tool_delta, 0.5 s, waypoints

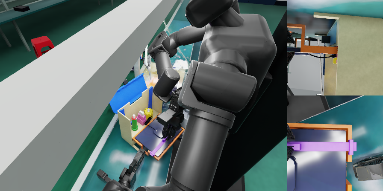R 112 697 438, -16 97 -19, -74 1 67, 10. L -7 731 372, 45 3 89, -2 -100 5, 13. Camera 788, 0 69 73, 100 0 0

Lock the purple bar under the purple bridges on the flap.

R493500498500500500490 L500500500500500500501
